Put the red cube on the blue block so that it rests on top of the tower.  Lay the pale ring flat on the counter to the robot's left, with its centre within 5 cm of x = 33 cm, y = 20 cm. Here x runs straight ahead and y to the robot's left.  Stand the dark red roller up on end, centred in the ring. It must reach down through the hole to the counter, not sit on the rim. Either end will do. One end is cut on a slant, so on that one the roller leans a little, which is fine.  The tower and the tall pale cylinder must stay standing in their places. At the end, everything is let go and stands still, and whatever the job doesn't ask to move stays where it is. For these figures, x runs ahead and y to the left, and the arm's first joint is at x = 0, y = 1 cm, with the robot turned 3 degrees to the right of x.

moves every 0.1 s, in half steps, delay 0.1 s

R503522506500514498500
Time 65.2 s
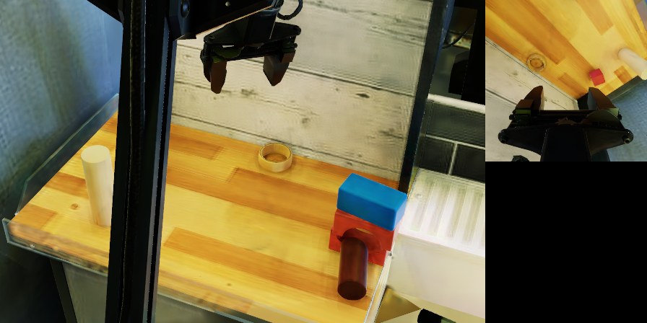C539 R501597401481596520409490461056

R505534511503526494500
R507540513505530494500
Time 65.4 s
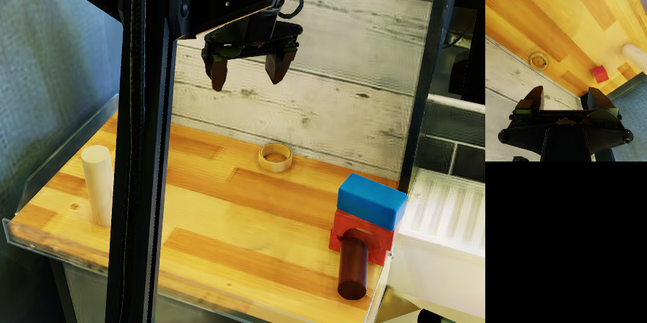C539 R502599403483595525405491470056

R511542511503530494500
R513538513503532494500
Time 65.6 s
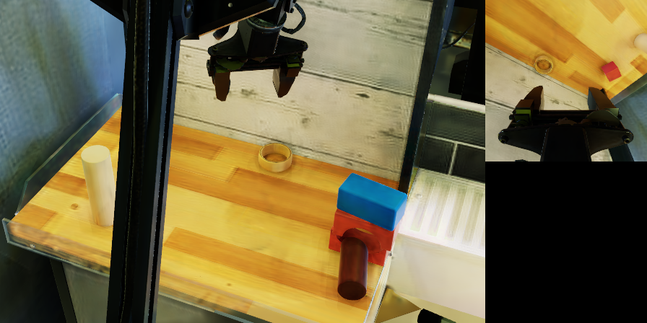C539 R504604405488595528402493482056

R513536515505532494500
R511538515503530494500
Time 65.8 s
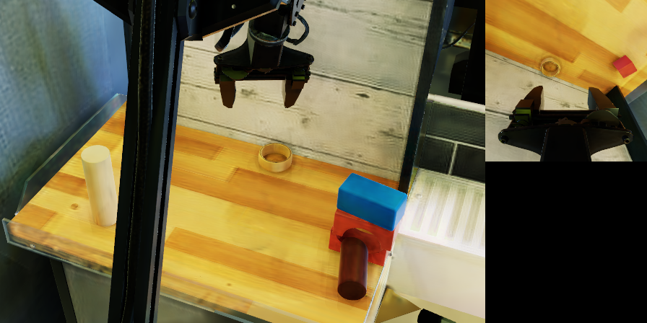C539 R506607407493595531400494496056

R509538515503530494500
R508534519507530493500
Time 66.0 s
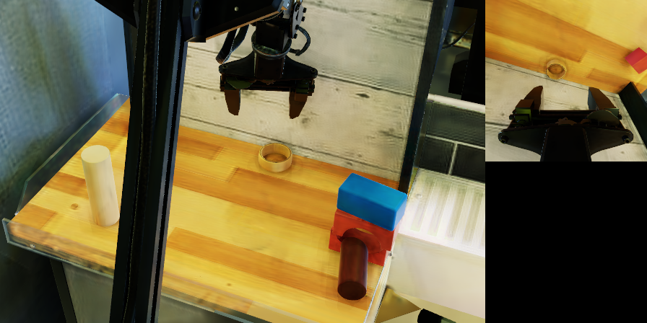C539 R508612409500594534401496511056

R508530525509528493500
R500516516504514496500
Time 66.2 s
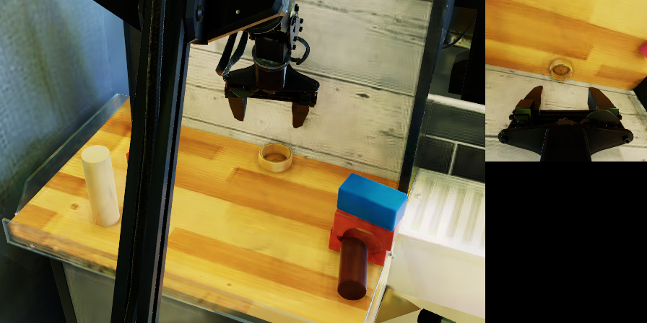C539 R510615410504594535402497520056

R499516510502512496500
R501516512505518494500
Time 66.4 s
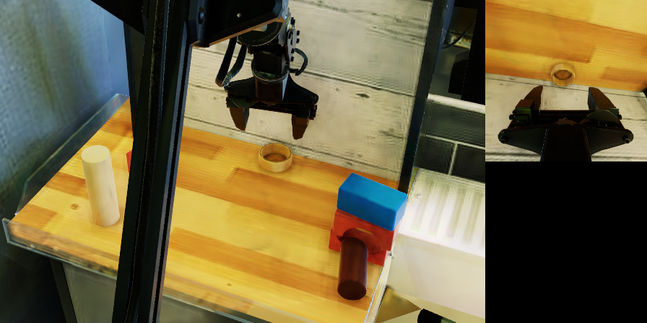C539 R510618410506594535403497525056

R501518512502516496500
R497510510502508496500
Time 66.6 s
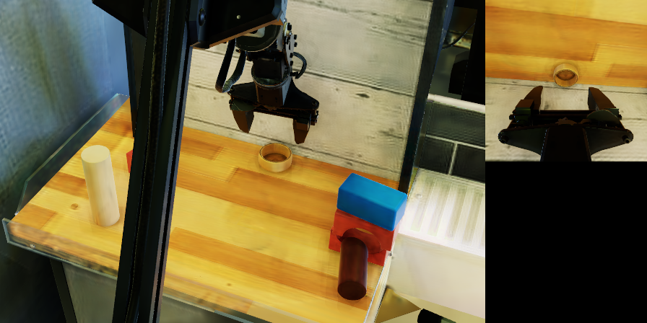C539 R511621410510594534405498532056

R499506510502506496500
R497502512502504496500
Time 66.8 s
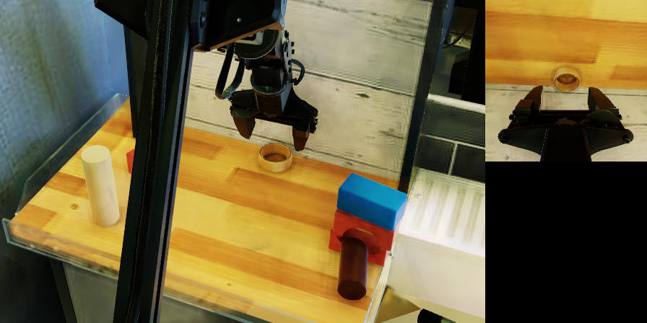C539 R511622411512593534406499535056

R497506510504504496500
R495508510504504498500
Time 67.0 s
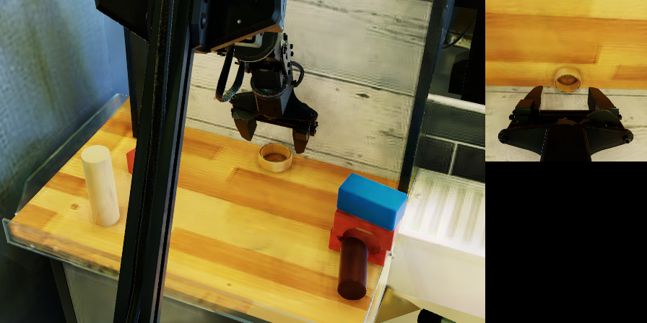C539 R511623411513593535407499537056

R495506510502504498500
R497504506500504496500
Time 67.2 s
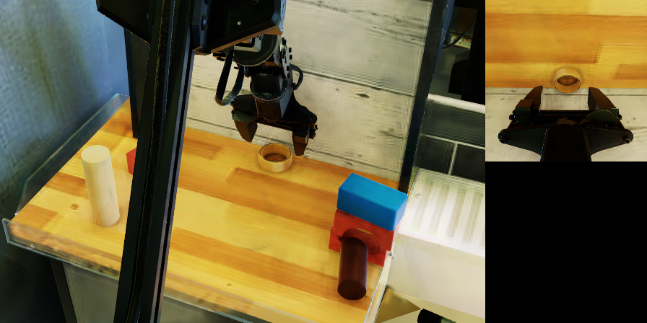C539 R512625411513593534408499539056

R495496508
R495490510
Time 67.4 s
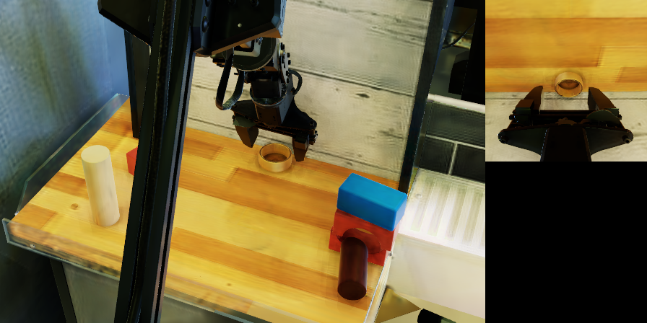C539 R512626411514593534408500540056

R495490510
R495490508
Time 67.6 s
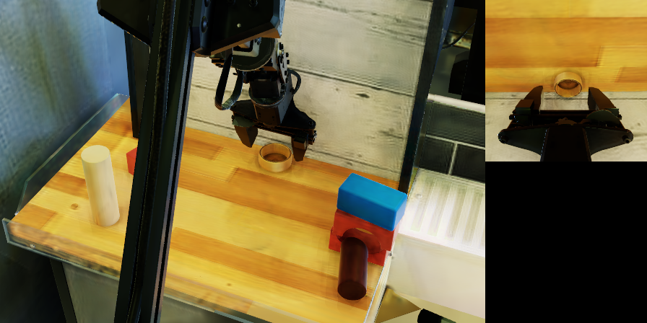C539 R512626411514593534408499540056

R495490508
R495492506
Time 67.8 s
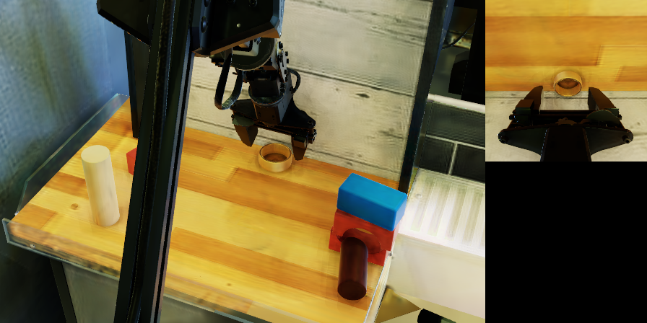C539 R511626412515593534408500540056

R498494504
R500496502
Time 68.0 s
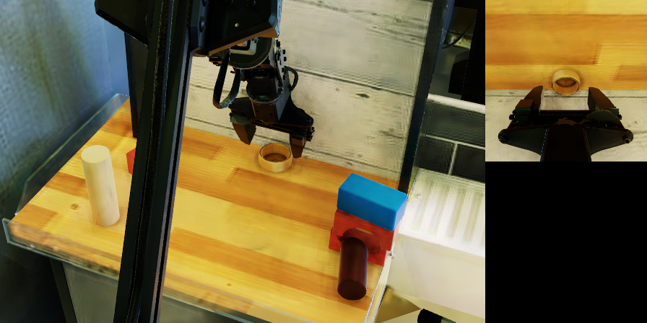C539 R511625412515593535408500539056

hold
hold
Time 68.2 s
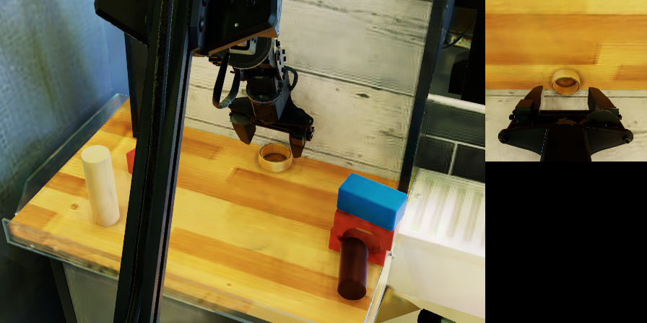C539 R511625412515593535408500539056

R504508500
R506516501
R508516501502502500500
R510520497
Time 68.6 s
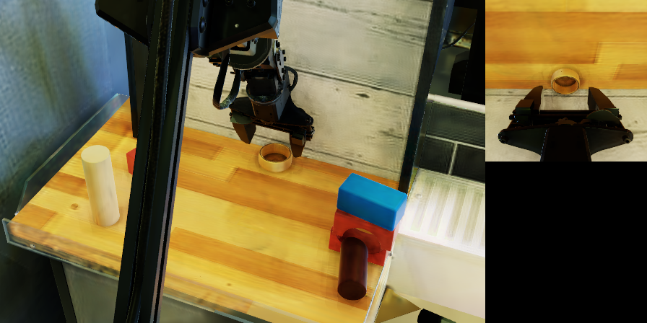C539 R511626413515592536408500539056

R513520495
R510514497
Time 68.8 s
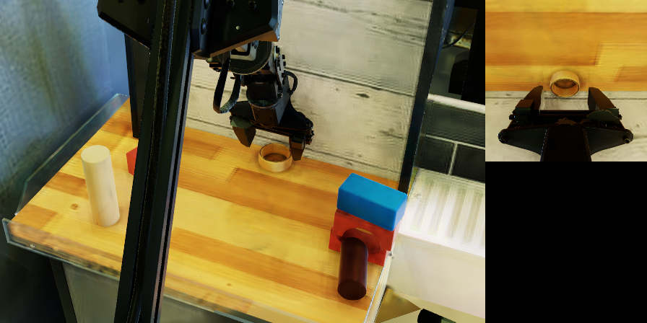C539 R511628413515592536408499539056

R506516497
R506518497
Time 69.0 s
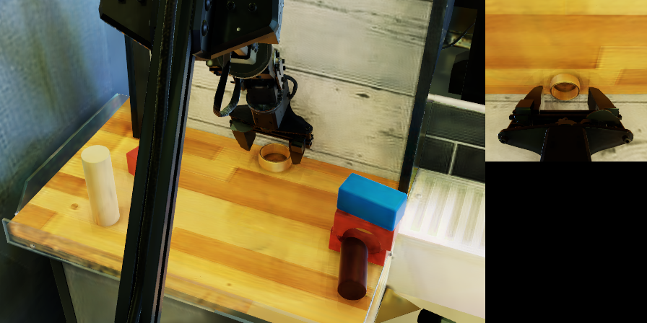C539 R511629413515592536408499539056

R506514499
R508508497500502500494
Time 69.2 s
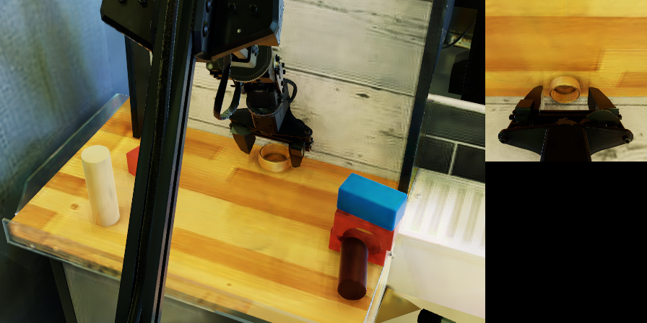C539 R511630413515592536408500539055

R508504499500502500494
R506502499500502500488
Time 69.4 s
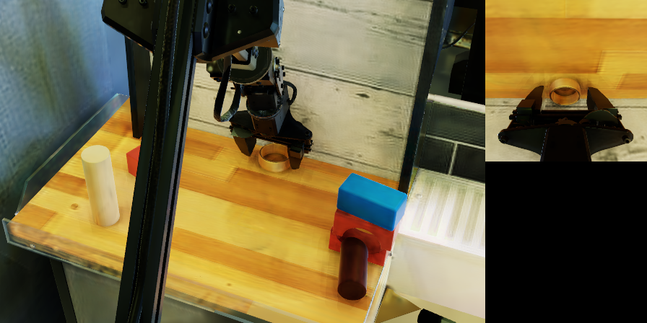C539 R511630413515592536408500539049

R508502497500502500488
R506504497500502500488
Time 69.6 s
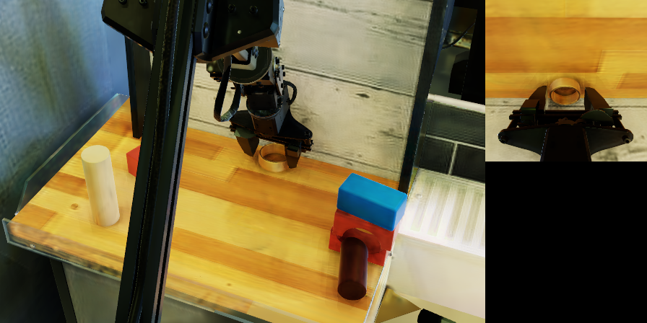C539 R511630413515592536408499539040

R506504499500500500488
R504502498500500500488
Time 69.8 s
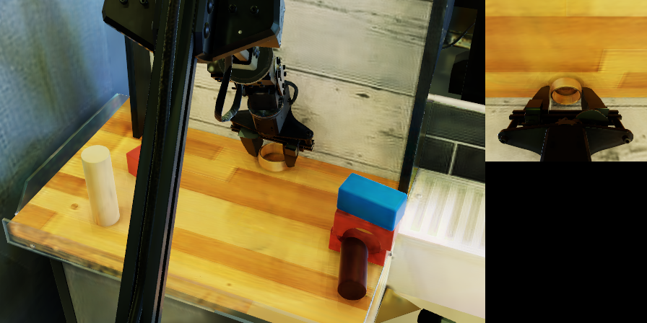C539 R512630413515592536408499540039

R502502498498502500488
R502502498498500500494
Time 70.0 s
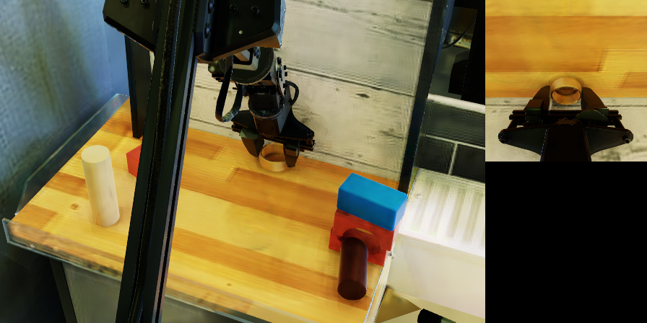C539 R512630413515592536408500540039

R500502498500500500494
R500502500500500500494
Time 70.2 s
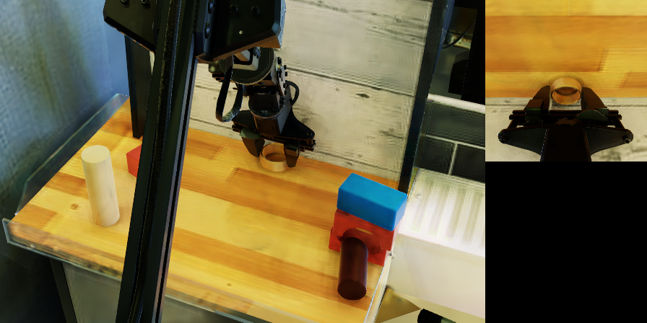C539 R512630413515592536408500540039

R500502498500500500504
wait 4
R495482491498496502500
R490464483498494502500
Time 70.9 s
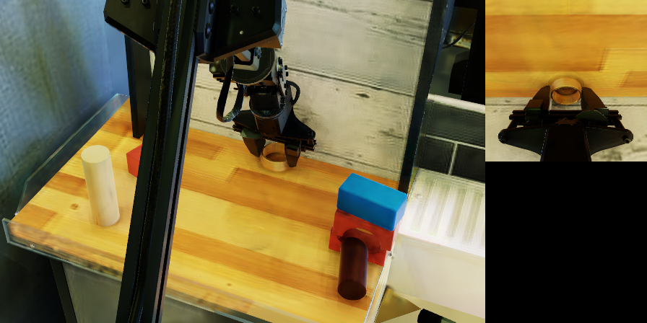C539 R512630413515592536408500538039

R489462485500490502500
R489468493500488502500
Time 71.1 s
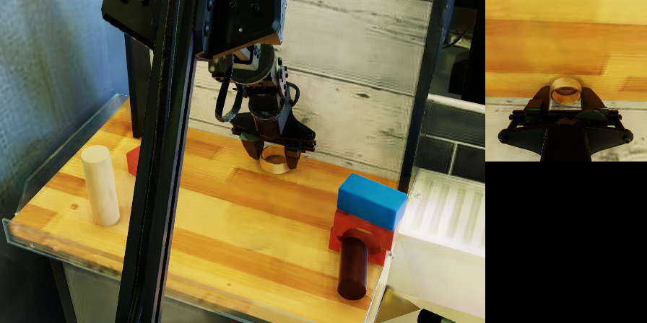C539 R511628411514592536406501534039

R482470496502484500500
R470474495504480500500
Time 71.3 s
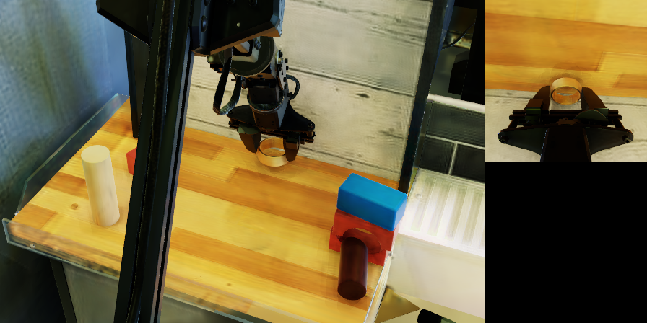C539 R510626411512592537404501529039

R461476488502474502500
R454476482502466502500
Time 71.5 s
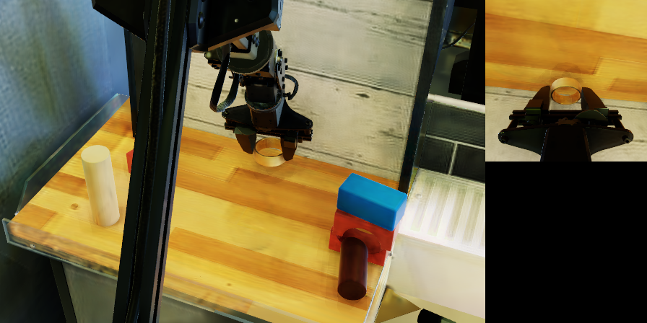C539 R508625409509593536402501521039

R452478481502464502500
R448482479502464500500
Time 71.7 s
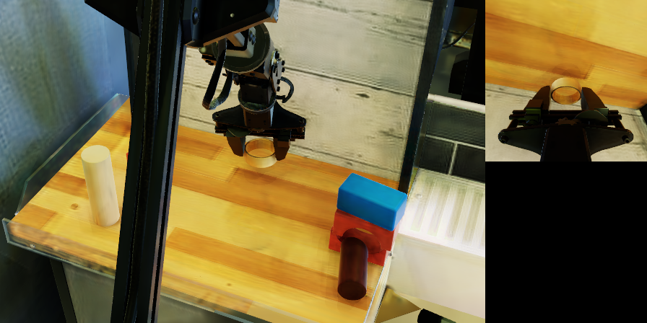C539 R504623406504593537400501507039

R448486479502464500500
R448490477502464502500
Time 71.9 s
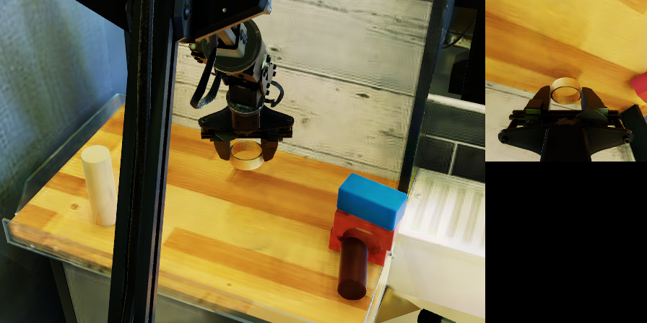C539 R499623403498593537400501491039

R448492479502464502500
R448492479502466502500
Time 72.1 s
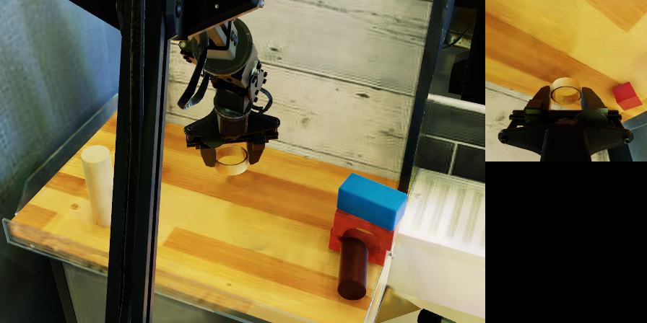C539 R496623402494593537402501481039

R446496475500464502500
R444498473500462502500
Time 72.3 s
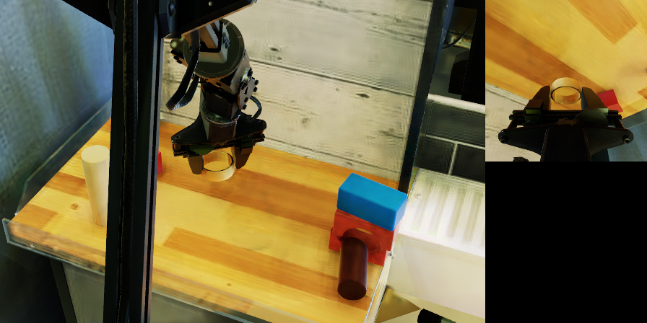C539 R492623399489593535405501468039

R446500475500462502500
R446500475500464504500
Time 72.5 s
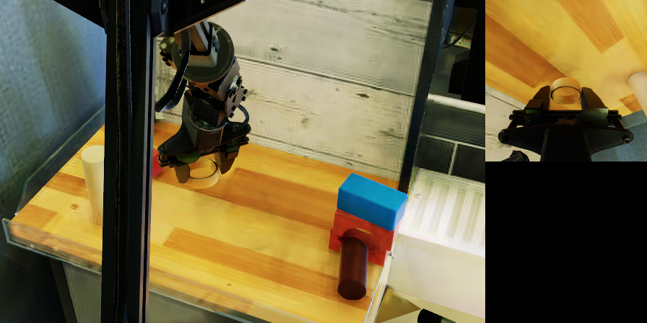C539 R486624397484593534412501453039

R456508478498470504500
R466514479496478504500
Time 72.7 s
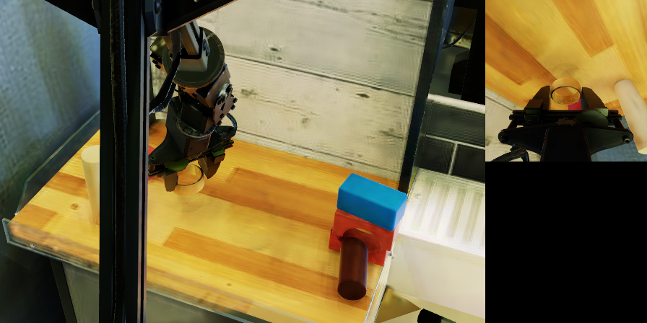C539 R483625395480593532417502445039

R475510486496488502500
R483508492498494502500
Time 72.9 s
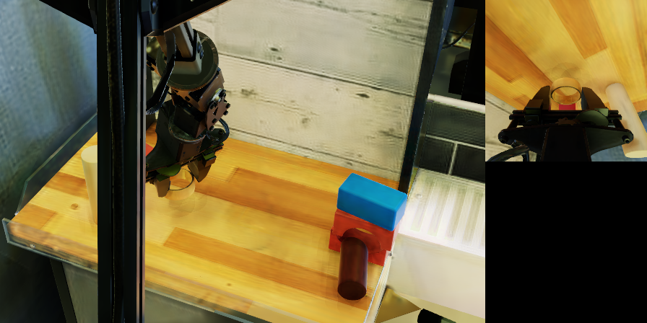C539 R482625394479593532419502442039

R486508497502492500500
R490512497
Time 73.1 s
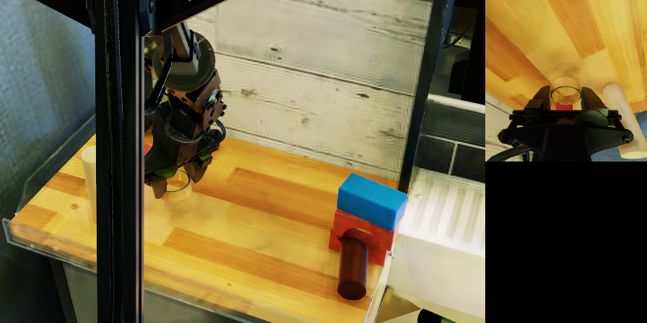C539 R481625394479592532420502440039

R490516495
R492518495
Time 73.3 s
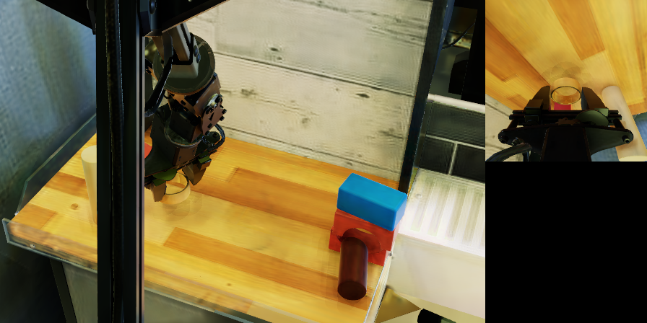C539 R481627394478592531420502440039

R492516495
R492512495
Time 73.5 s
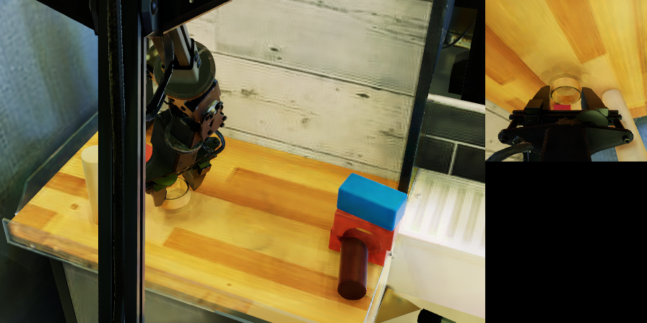C539 R481628394478592531420502440039

R492510495
R492512497
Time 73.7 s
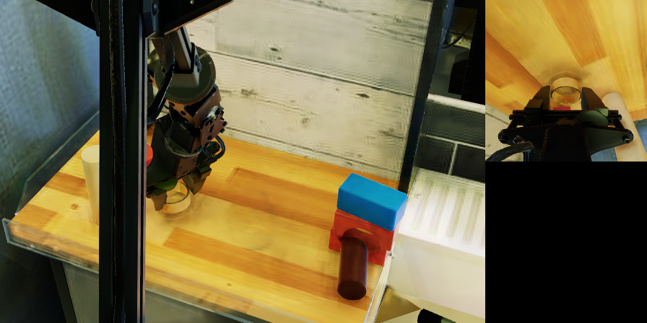C539 R481630394478592531420502440039

R492510495
R492504497
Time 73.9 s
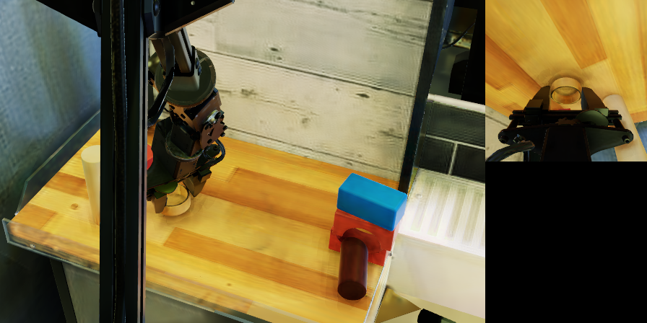C539 R481630394478592532420502440039

R492502497498500502518
R492502495498500502518
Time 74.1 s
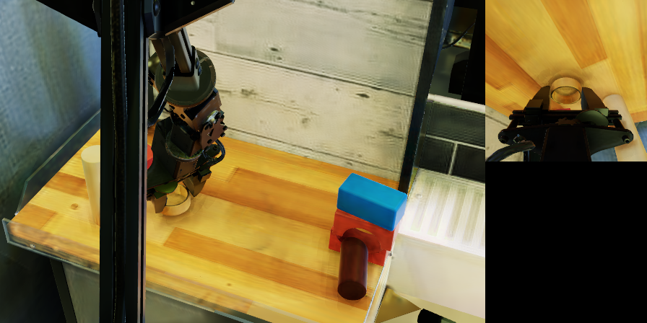C539 R481630394478592531420502440044

R492502497498500502511
R492500497
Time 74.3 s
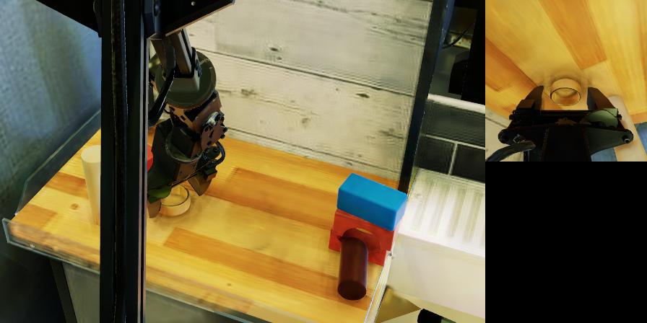C539 R481630394478593531420501440055

R494500497
R496500500
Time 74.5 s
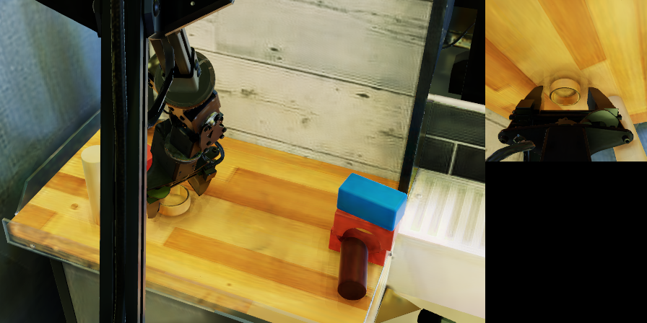C539 R481630394478593531421501439055

hold
hold
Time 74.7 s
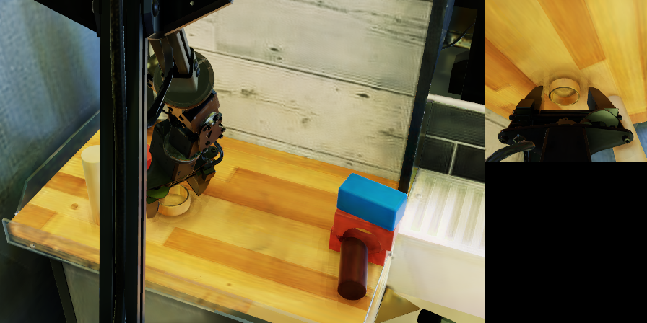C539 R481630394478593531420501439055

hold
hold
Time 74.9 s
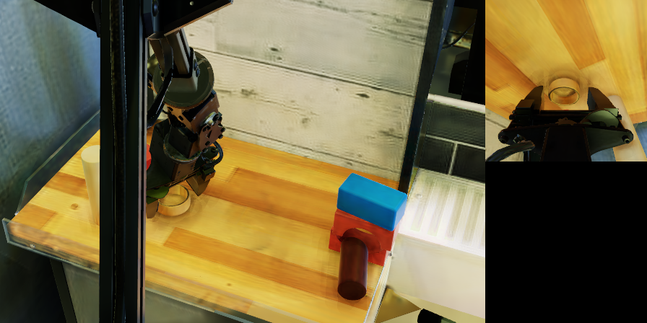C539 R481630394478593531419500441055

hold
R500480500
R498458502
R505456509
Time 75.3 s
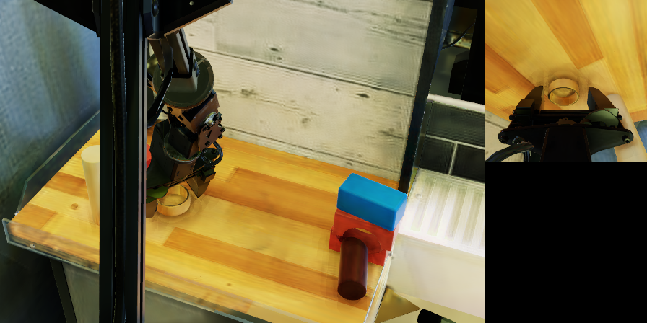C539 R480629393477593528419498442055

R514460517506496497500
R533462533495494489500
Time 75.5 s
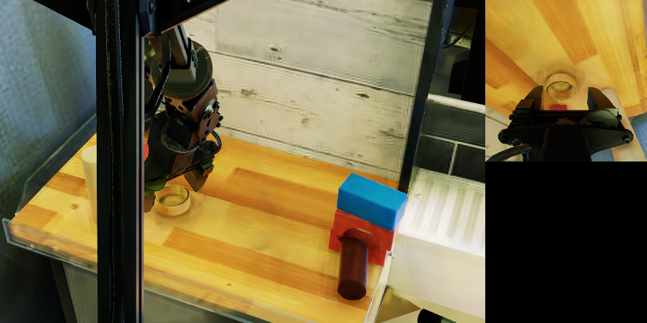C539 R480627393477593528420498440055

R544456548483490484500
R540466546489492485500
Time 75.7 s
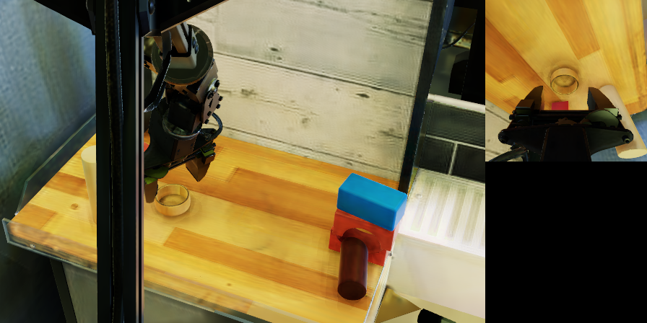C539 R484620399481596522423500436055

R522474540493494487500
R506476539487490489500
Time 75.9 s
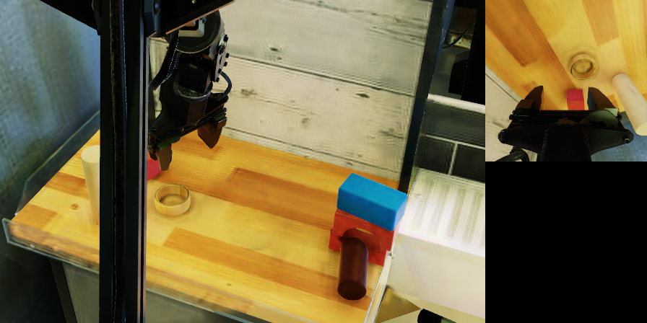C539 R486618402484597517424499435055

R494476544491490487500
R484486539493492487500
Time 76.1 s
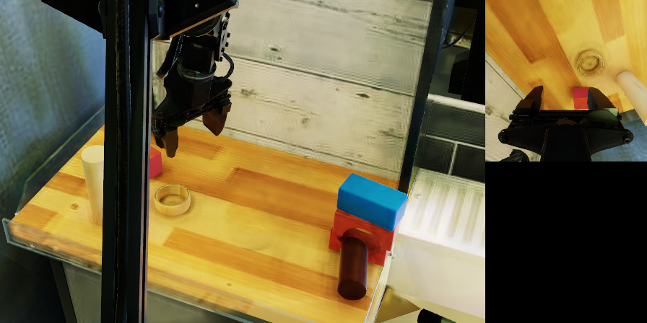C539 R486616406487598515425500434055

R468500523491492489500
R460506516491492489500
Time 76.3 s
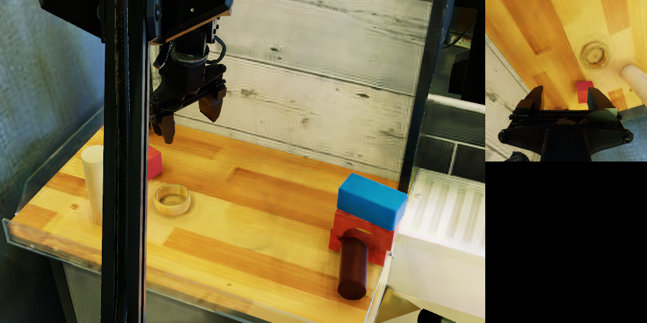C539 R482616408491599510426500433055

R459512504489490491500
R464516501491490491500
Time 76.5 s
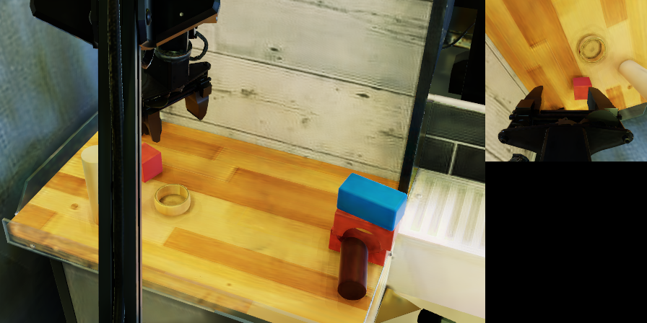C539 R479617409492599507428499431055

R470514499493492491500
R482506500497496494500
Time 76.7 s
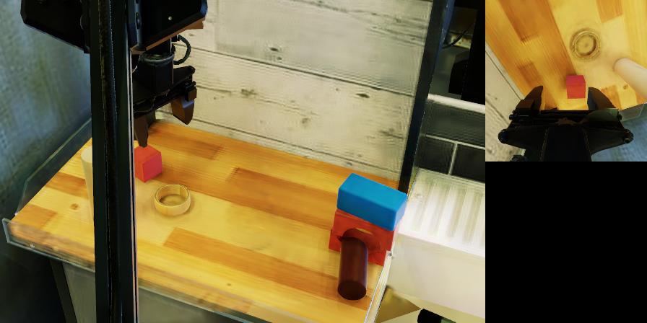C539 R476619408495600504429499429055

R488506499497496494500
R490506499497496494500
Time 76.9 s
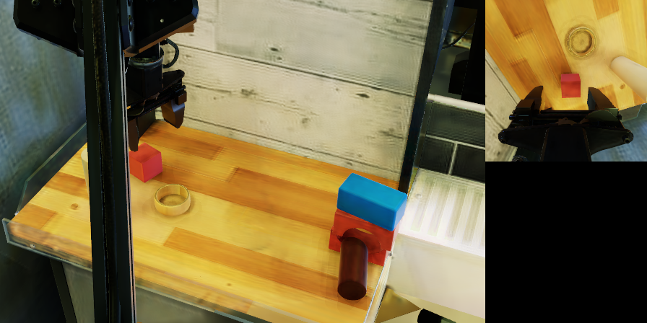C539 R475619408496600503430499429055

R490506499497496494500
R488506497496496496500
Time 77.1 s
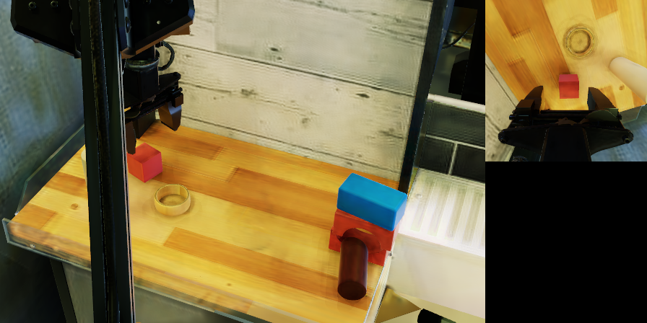C539 R474620408497600501430499428055

R492502501
R498504504
